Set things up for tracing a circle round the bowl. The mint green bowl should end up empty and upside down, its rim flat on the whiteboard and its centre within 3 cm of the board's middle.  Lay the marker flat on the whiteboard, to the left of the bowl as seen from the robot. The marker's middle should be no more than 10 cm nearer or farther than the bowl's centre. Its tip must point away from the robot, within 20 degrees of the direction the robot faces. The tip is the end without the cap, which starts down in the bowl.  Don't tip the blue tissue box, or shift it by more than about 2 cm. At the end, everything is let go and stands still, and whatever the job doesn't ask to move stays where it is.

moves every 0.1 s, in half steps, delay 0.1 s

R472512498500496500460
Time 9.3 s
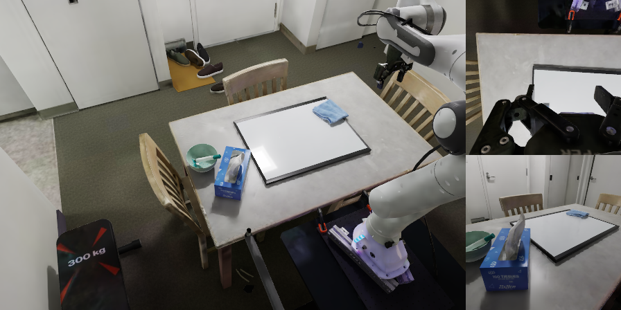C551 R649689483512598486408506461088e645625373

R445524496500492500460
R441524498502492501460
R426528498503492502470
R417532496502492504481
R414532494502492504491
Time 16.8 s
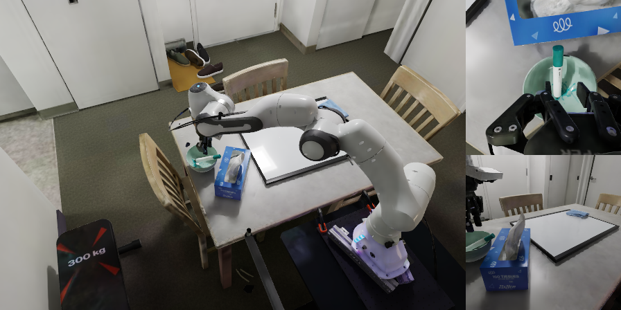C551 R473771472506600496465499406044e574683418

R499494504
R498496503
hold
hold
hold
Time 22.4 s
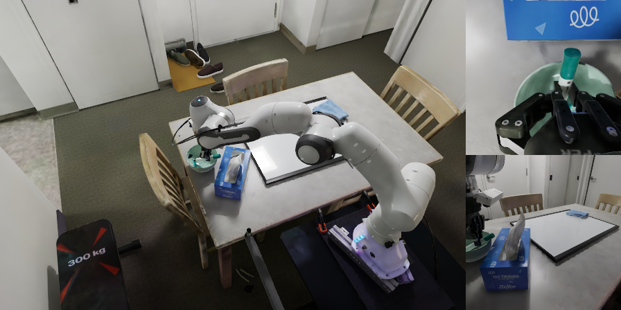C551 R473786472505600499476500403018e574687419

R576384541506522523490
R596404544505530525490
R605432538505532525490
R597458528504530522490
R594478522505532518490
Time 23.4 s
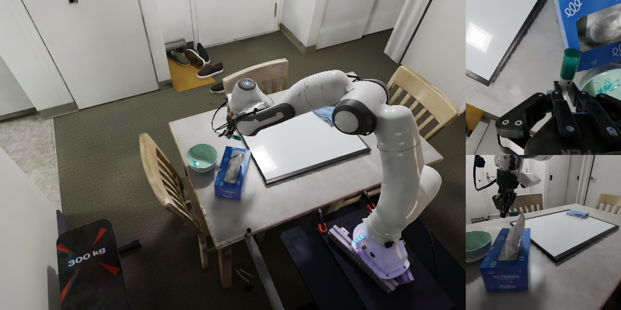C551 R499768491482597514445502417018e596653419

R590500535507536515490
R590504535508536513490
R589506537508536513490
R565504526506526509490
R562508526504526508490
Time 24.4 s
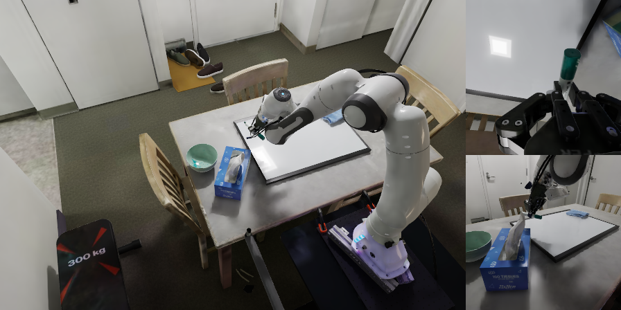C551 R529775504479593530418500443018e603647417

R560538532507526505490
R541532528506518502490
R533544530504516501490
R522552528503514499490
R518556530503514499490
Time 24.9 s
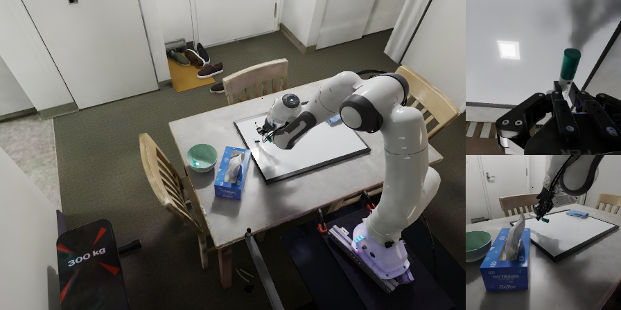C551 R540781507482592534411499454018e602648418

R514554529504512501490
R507548529504508501490
R499542526504506501490
R495534525
R492528526
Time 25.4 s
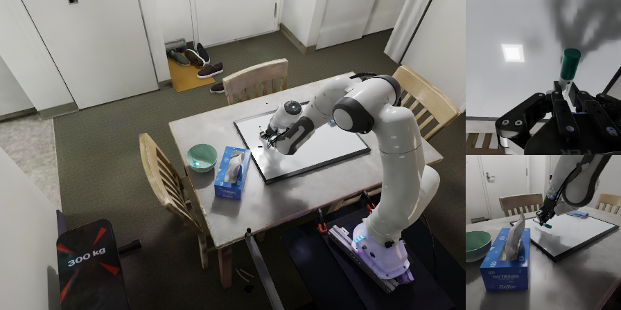C551 R545790508484592535409500459018e599652421

R489526526
R489524526
R488524528503504499490
R488524531
R488518531
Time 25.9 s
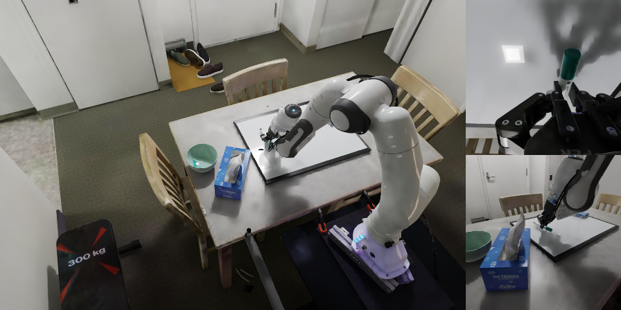C551 R546794507484592535408500460018e597654422

R486514531
R485510529
R485508529
R485506529
R485506529
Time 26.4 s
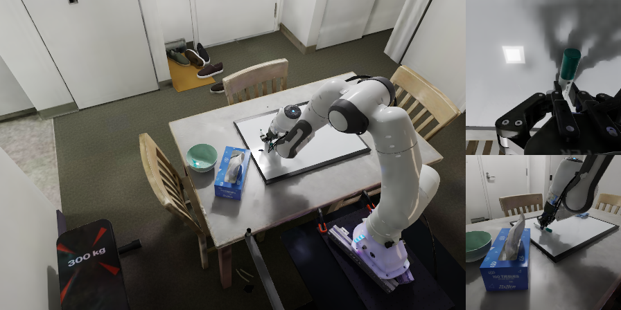C551 R546795508484592535408500460018e597655423

R487506525
R491506516
R494504508
hold
hold
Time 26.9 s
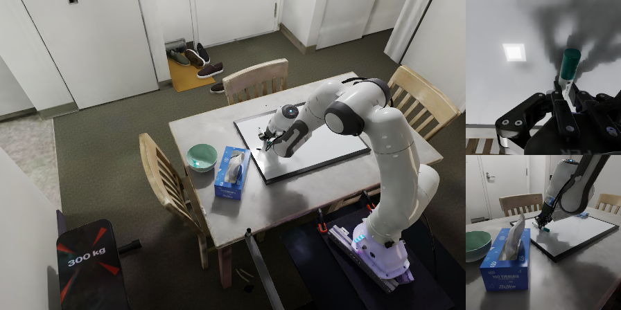C551 R544796511484592537408500461018e595658424

R504496498
R504498498
R502498497
R503498495
R503498495
R502498497
R503498495
R503498495
R503498495
R503498495
R502498497
R502496497
R502496497
R502496497
R502496497
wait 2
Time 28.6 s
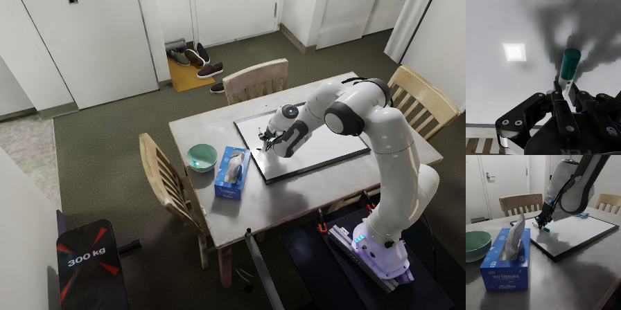C551 R544796511485592537408500461018e595658423

hold
hold
hold
hold
R499502502500500500519
R499502502500500500519
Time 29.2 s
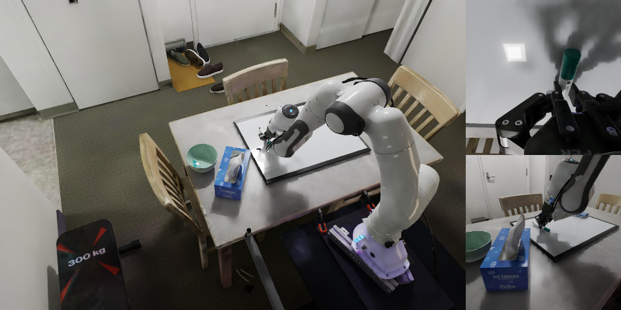C551 R544795511485592537408500461018e595657423

R499502502500500500519
R499502502500500500510
hold
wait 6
R487468498499496504500
R476434496499490509500
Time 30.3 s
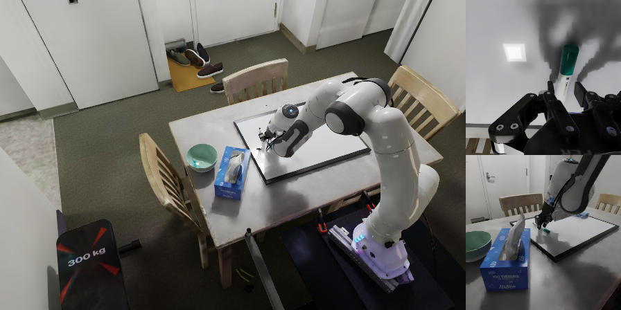C551 R544795511485592537408500461037e596657424

R452422489495478518500
R437424483493468524500
R432436479492462529500
R432450479494458530500
R427462479493456531500
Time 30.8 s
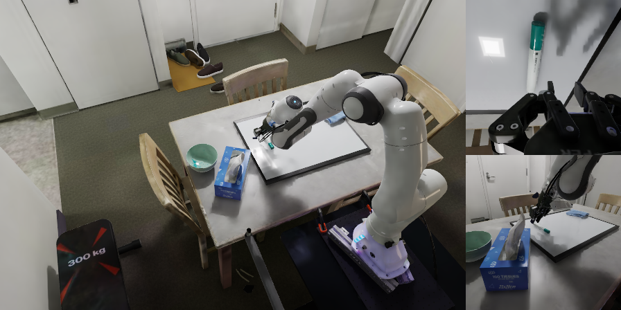C551 R531783507465589528418485445037e612654430

R420470481493456534500
R414476484492458536500
R405478490494458537500
R400482494494458537500
R397484494497458537500
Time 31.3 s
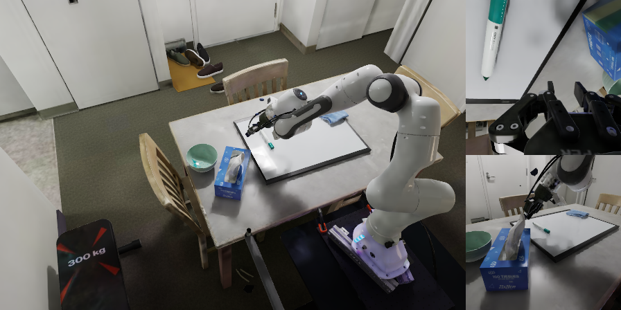C551 R518775501444582509442469425037e630662442

R396490496501456534500
R397496497506456533500
R400502497508456530500
R401506495511456530500
R403508496512456528500
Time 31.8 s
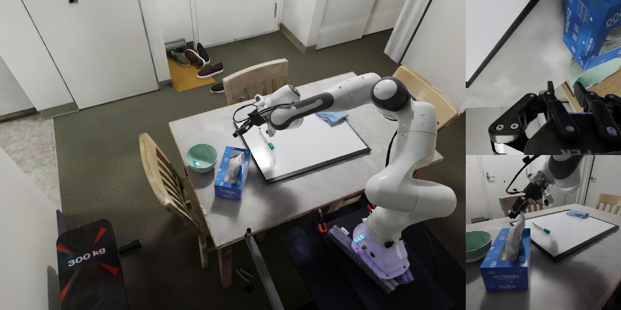C551 R502772497431573493471464411037e637678451

R404508494512456528500
R403510496512456525500
R401514495512456525500
R403518496513460524500
R411522499511466520500
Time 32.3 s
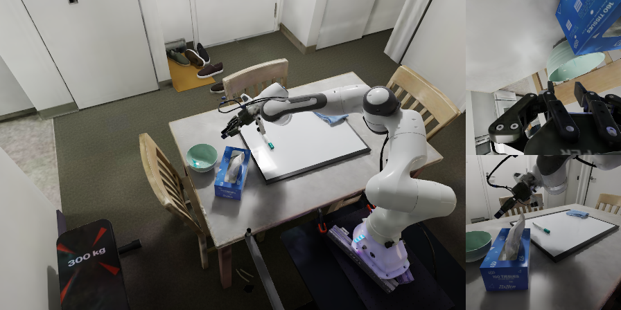C551 R485769492425561473510470405037e633696456

R424526501510472517500
R447528507508484510500
R455528508505488506500e442536492
R463528508507488505500e445526488
R465524505505488503500
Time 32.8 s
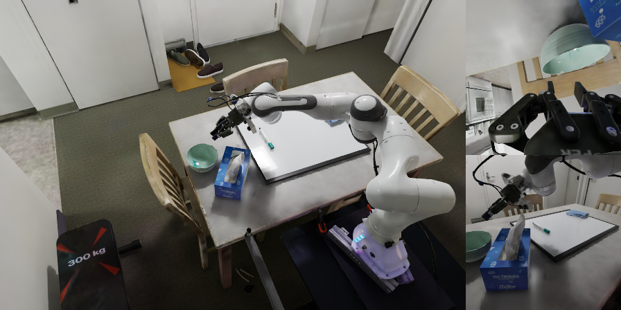C551 R476769490425556465526476406037e625705456

R467522506505490503500
R468524504503492502500
R469524503503492502500
R469526503501492503500e449514486
R472526502e451510486
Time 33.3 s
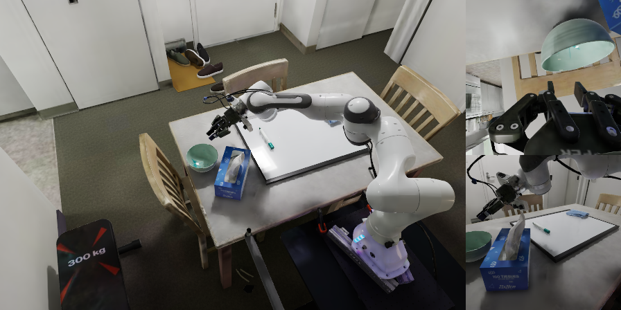C551 R472768490426555460535480408037e619707454

R478528507
R487532508
R492532509503502495500
R496534509502502494500
R497534508502502494500
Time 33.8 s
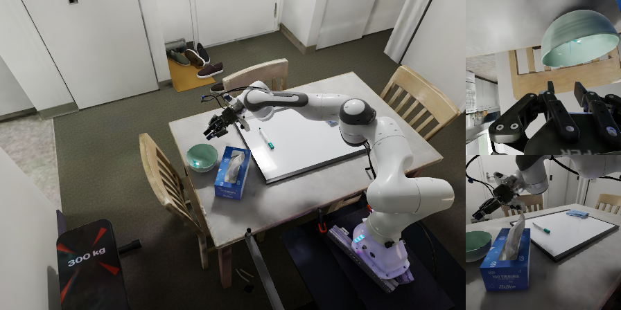C551 R470768489426552458537481409037e615707453

R497528505
R496518502
R496508502
hold
hold
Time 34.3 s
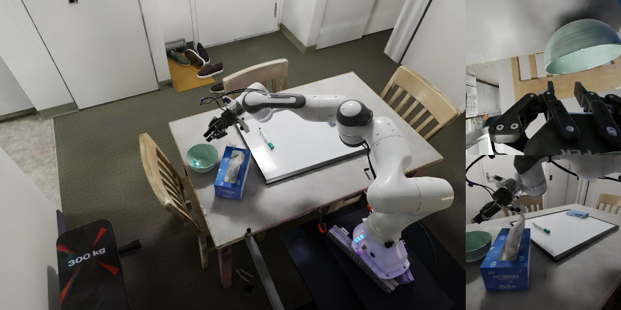C551 R469772490427555459537481409037e613708453

hold
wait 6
R473508501498504506500
R448518505495506511500
R442518506495508514500
R436526504497508515500
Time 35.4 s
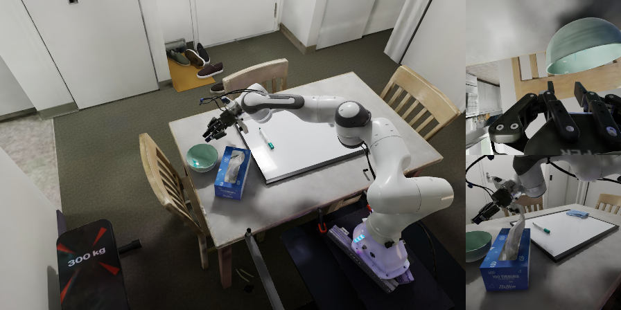C551 R467773490426553459536480409037e611710452

R442530506497508515500e438538470
R447528510498508513500e440532468
R459524513500506510500
R469524513504506505500
R479524510505504503500
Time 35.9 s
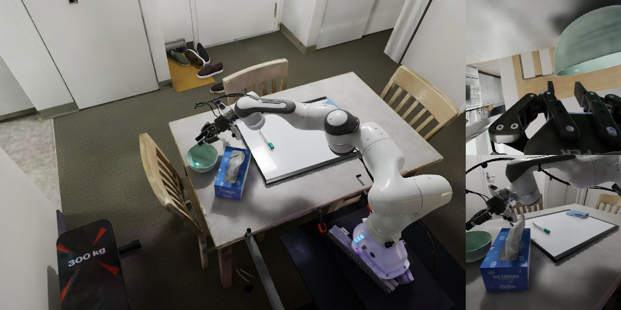C551 R458778489421546460534479408037e603716448

R485526507
R488526506e474504485
R489526505e474500485
R489524505
R491518506
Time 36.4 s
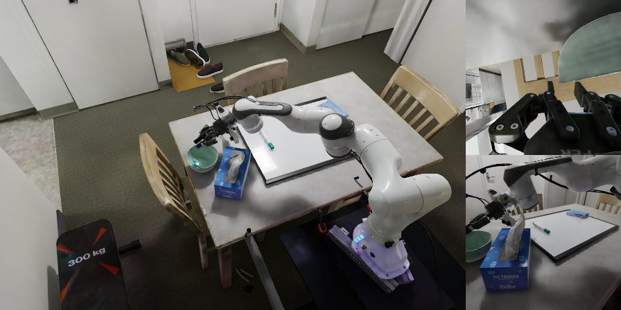C551 R456782488420544460534479408037e599718446

R493508507
R495504507
R495504507
R498504506
R498504506
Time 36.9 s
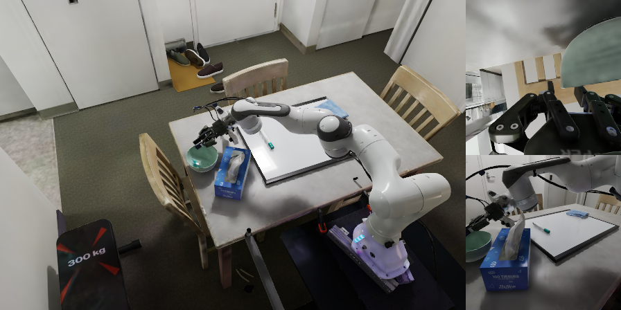C551 R456783489419544461534480408037e598718445

R498504503
R498502503
hold
hold
hold
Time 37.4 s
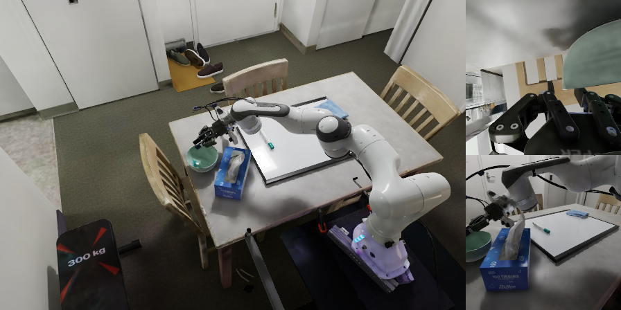C551 R455784489420545462533481408037e597718444

hold
hold
hold
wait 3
R501502498497500501463
R501502498497500501463
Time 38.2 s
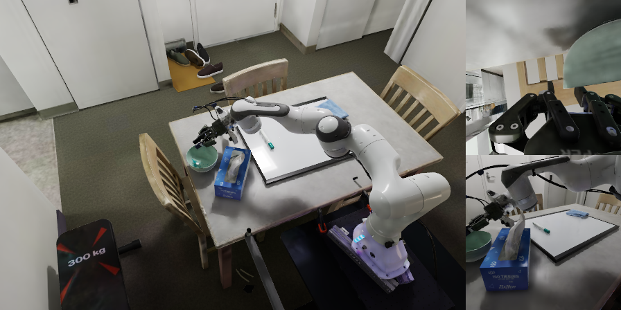C551 R455783489420546462533481408035e597718444

R501502498497500501467
R501502498497500501477
R501502498497500501488
R501502498498500499495
R501502498500500500495
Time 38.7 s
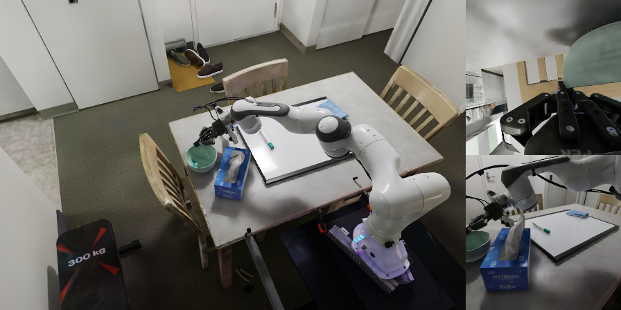C551 R455783489420546462533481408005e597718444

R501502498500500500495
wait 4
R501466503491506499495
R500430507483510496495
R509402511471520492495
R521380515464524489495
R541390514457526488495
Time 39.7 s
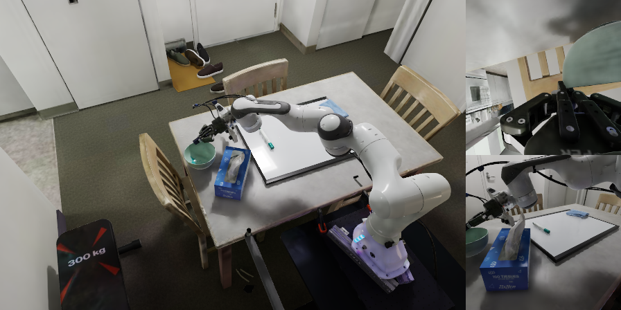C551 R455778491418544463526472408005e599715446

R558410508456528486495e580400539
R571436503454528485495e589408537
R580458497454528483495
R588474493454526483495
R592482491453526484495
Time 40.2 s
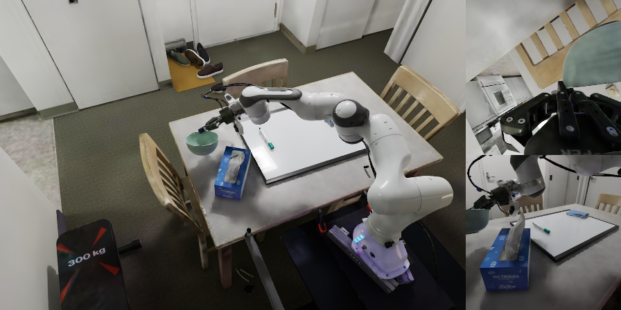C551 R463764495414538467508445417005e611703452

R594484487453524484495
R594480487451524486495
R591476488451526486495
R587470487453526487495
R585468486453526487495
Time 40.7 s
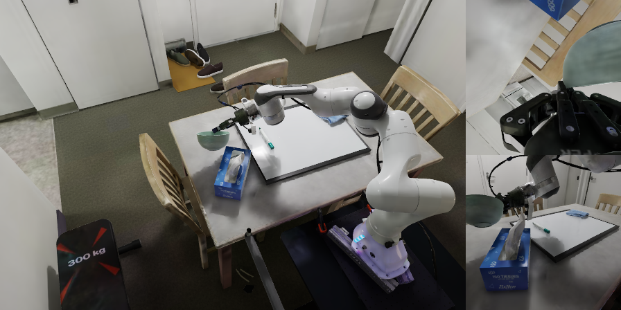C551 R479765496411534470491422438005e627697455

R585468486453526487495
R585468486452526489495
R586468489452524489495
R586468489452524489495
R584468490453526487495
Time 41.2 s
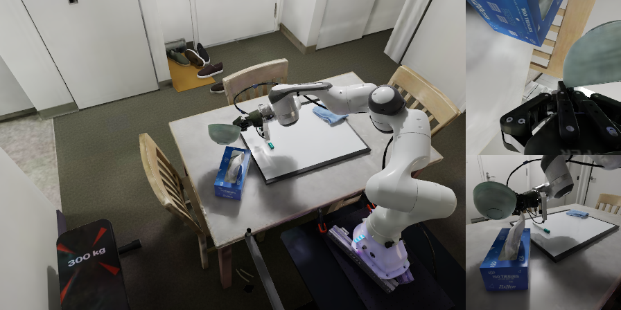C551 R495764496408531475478408468005e641692455

R583468489453526487495
R581468488453524487495
R581472488452522489495
R580476490451522490495
R578478489449522494495
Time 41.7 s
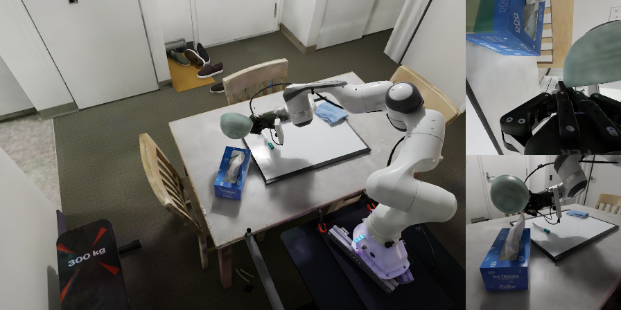C551 R510764497406529481470405502005e654686453

R576480489447520495495
R576482489448518498495e547454471
R574480488447516500495
R576484489448516501495
R576484489447516500495
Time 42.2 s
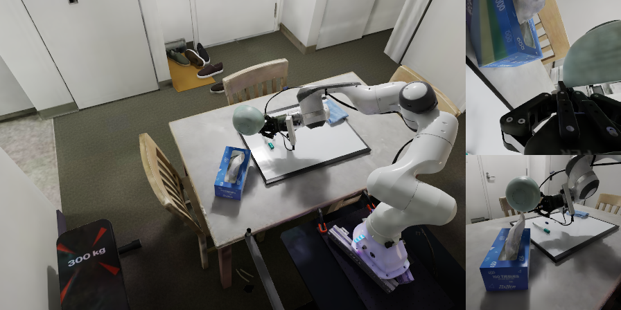C551 R524765497404525487472412538005e664683449

R576486489447516500495
R577484487447514500495
R576484489447514502495
R577484490447514502495
R577484490447516502495
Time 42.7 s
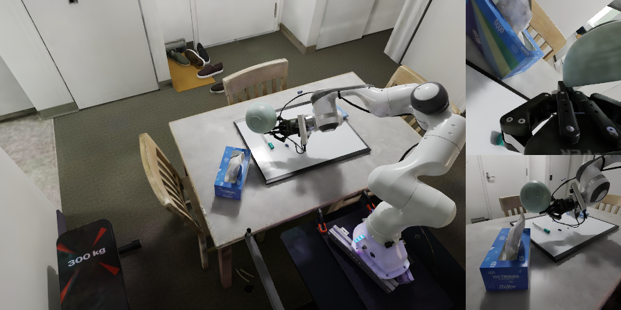C551 R540768497402519492481432571005e674681444

R575484491447516502495
R575484491448516501495
R573484490448514501495e515442464
R575484491446514501495
R575484491446514501495
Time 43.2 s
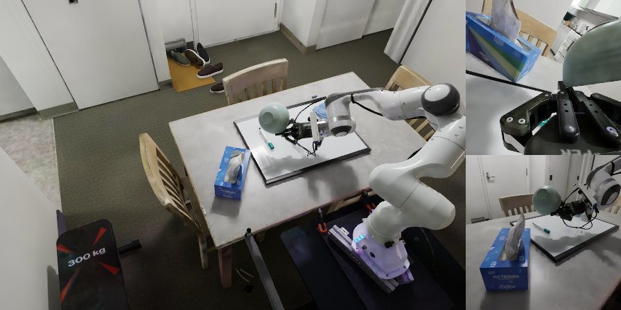C551 R553770497401516499492456590005e680678440

R573484492447516502495
R572484491448516501495
R567488491447516502495
R562492492448514505495
R549500493447514507495
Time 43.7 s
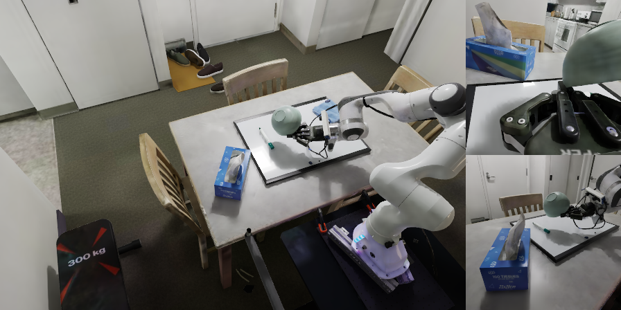C551 R567773497401516506504489599005e684674435

R541506494447514510495
R529512496449514511495
R523514499452512513495e492498504
R513508499463508511495e491500506
R503508502474506509495
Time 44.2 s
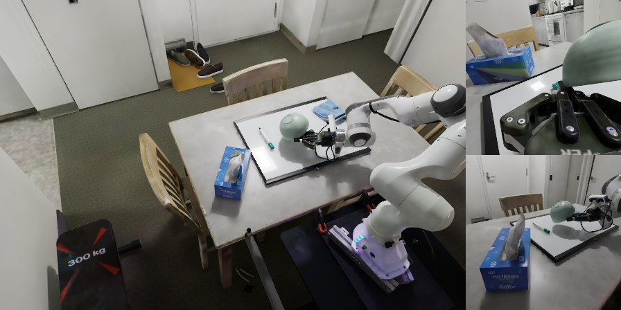C551 R576779496402515511514522597005e686674433

R494504505483502507495
R490502508487500508495
R488502511490500508495
R488502514493500507495
R490502515494500508495
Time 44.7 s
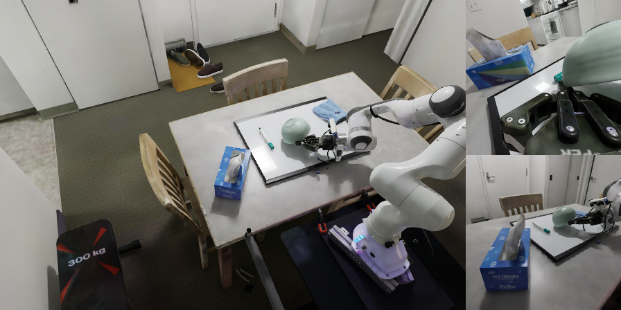C551 R577783495402515512517532593005e686676434

R490502515494500508495
R490498515495500507495
R491498513497500505495
R491498513
R492498512
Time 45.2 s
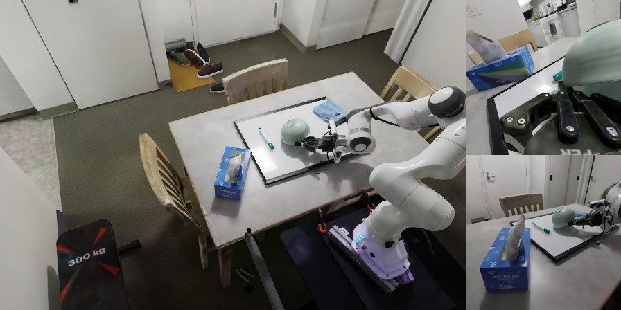C551 R577784495402513513517534592005e687678435

R492498512
R492498512
R490498510
R493498507
R495498504
hold
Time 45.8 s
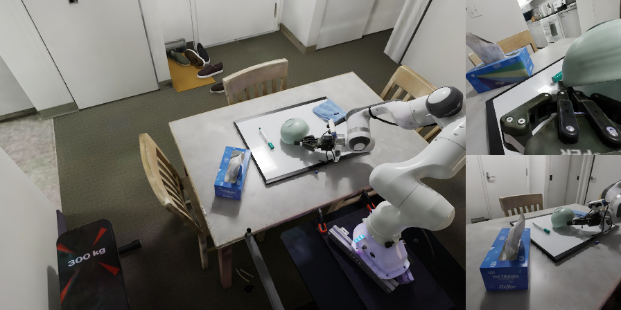C551 R576784496402512513516535592005e686679436

hold
hold
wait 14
R501498498500500500514
R501498498500500500507
R501498498500500500506
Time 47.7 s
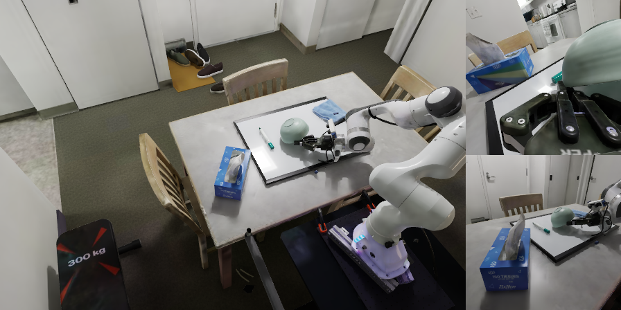C551 R576784497402512513516536592011e686679436

hold
hold
hold
hold
hold
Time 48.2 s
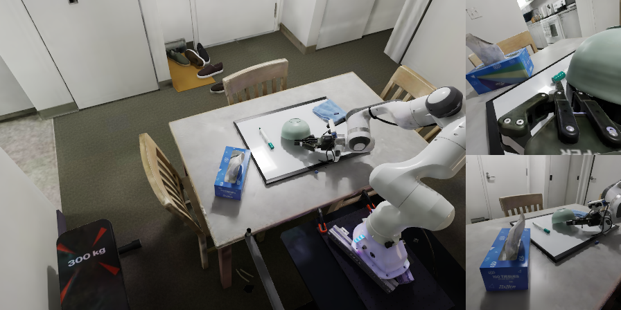C551 R576784496402512513516536592012e686679436

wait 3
R506506502502500497500
R515514503505498493500
R529520508505498489500
R544528511505498482500
R554530513506498480500
R557530515508498478500
R556528517509496477500
R554528518510494475500
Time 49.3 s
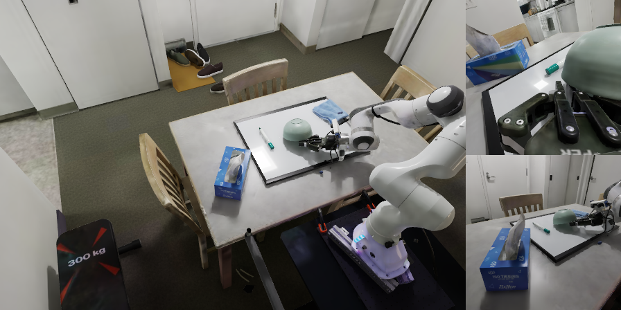C551 R583787498403518513519532593012e686676435

R545530516510494471500
R540532516510494468500
R532532510509492465500
R527530504511490464500
R522526496509490465500
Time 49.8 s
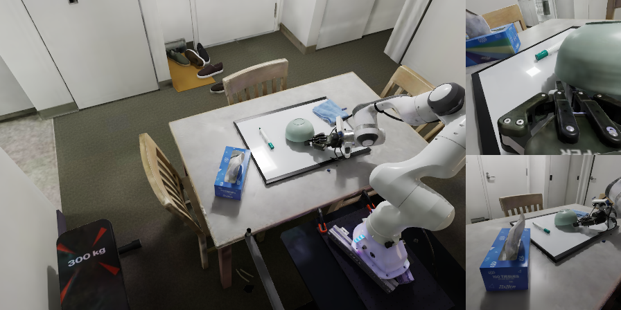C551 R591791501406531514522524595012e684672434

R524522490511488466500
R535516481512488469500
R544512475512488472500
R558494462511490474500
R566476453512490476500e465416456
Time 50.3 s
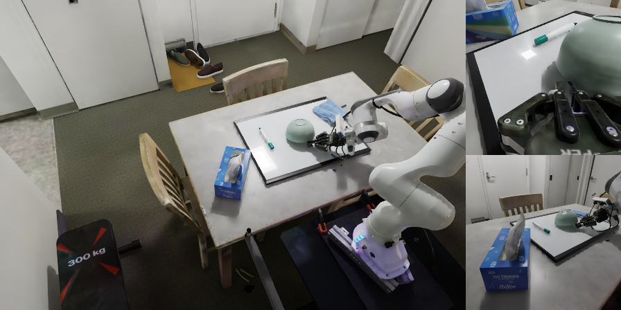C551 R595792500411544512520515597012e680665432

R569438446512490476500e450386429
R568404440510490478500
R555374445509490480500
R540356452508492481500
R525394464503496485500
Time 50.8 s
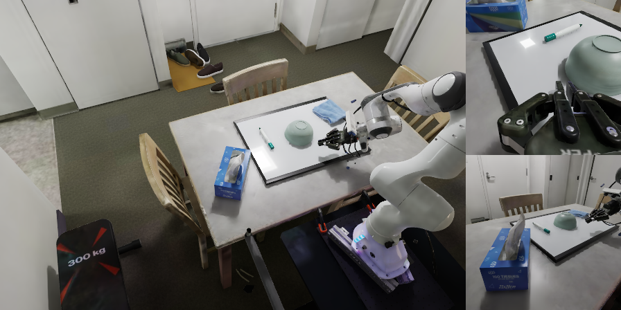C551 R605779493415551511516506598012e673649421

R514438473499498487500
R506474480498500492500
R501490491
R500496500
R499496504
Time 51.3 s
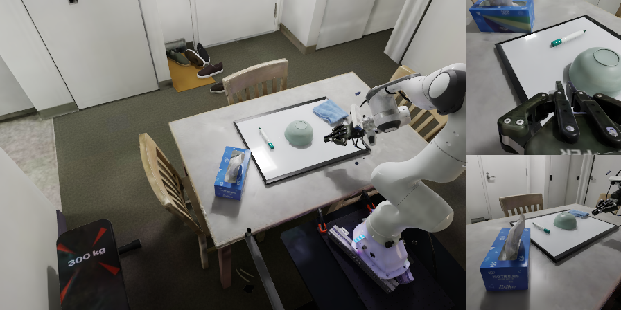C551 R608769488418556510514504599012e662637411

R500494507
R498494506
R498496506
R499496504
R499498504
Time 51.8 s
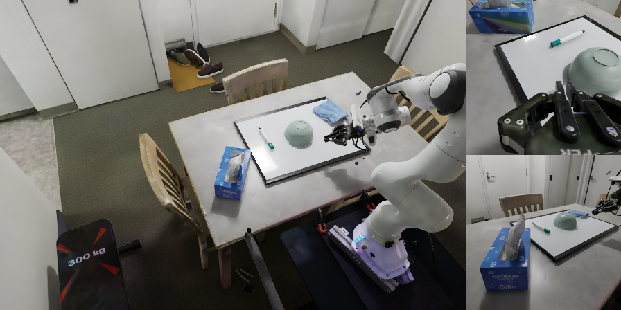C551 R608769488418556510515504599012e662637410

R499498504
R499498504
hold
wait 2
R500500500500500500540
R500500500500500500540
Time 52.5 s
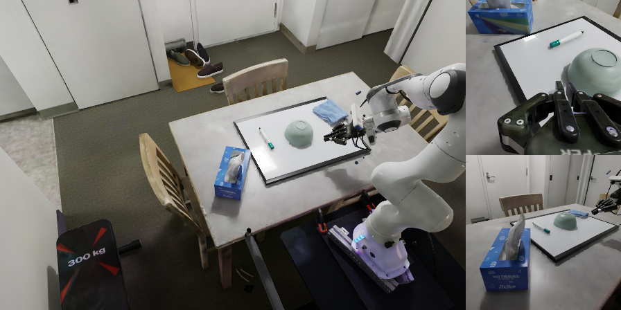C551 R608769489418556511515504599014e662637410

R500500500500500500540
R500500500500500500540
R500500500500500500540
R500500500500500500540
R500500500500500500533
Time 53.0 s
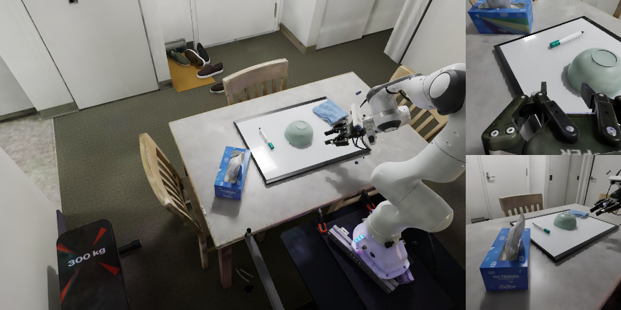C551 R608769489418556510515504599060e662637410

R500500500500500500523
R500500500500500500513
hold
hold
hold
